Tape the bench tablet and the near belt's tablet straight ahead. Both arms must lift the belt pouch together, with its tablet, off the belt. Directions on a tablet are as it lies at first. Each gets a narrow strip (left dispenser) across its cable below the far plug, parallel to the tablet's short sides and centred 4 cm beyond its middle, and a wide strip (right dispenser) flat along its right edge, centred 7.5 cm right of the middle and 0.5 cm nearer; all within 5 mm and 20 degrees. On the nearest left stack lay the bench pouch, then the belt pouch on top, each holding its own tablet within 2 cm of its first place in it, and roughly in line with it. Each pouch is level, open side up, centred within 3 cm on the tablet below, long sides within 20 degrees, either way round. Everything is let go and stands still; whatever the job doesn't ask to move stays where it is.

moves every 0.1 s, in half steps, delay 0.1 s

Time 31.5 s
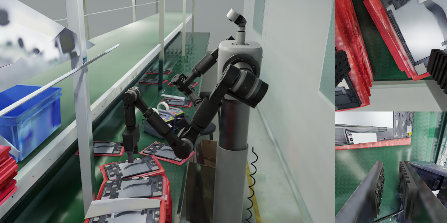C520 R515719729434565539443424531015e534655781 L463685597503600501514499599080e521672598

R502502497e511512498
R504504501
hold
hold
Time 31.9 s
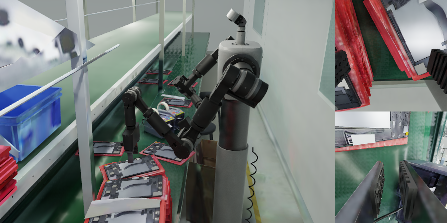C520 R515718728433562540445422530016e535657779 L463685597503600501514499599080e521672598

hold
R498496516504504505500e502502501
R493484557516512519500e506508505
R494470592527520534500e511514508
R503460604529522541500e516518509
R512460588526518539500e515516511
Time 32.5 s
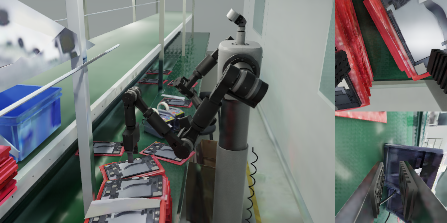C520 R514713742428542555465409524016e537659779 L463685597503600501514499599080e521672598

R511472555517512527500e511512505
R506492519506504509500e504504501
hold
hold
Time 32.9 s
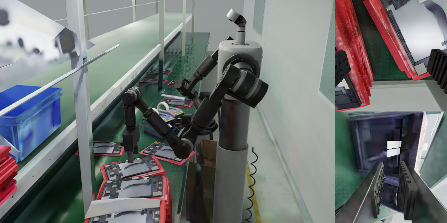C520 R516708752427525564481403517016e539661781 L463685597503600501514499599080e521672598

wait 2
R496502502503502502500
R490506503504504505500
R489506505504504505500
R492506504503504502500
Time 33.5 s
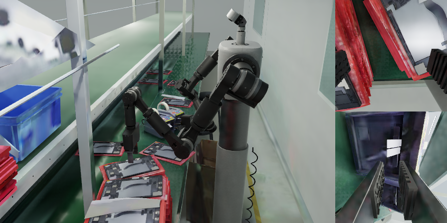C520 R514709754428522566484402515016e539661780 L463685597503600501514499599080e521672598

R490506503503504502500
R490504503503504502500e513514502
R493504502503502502500e515516503
R500506503
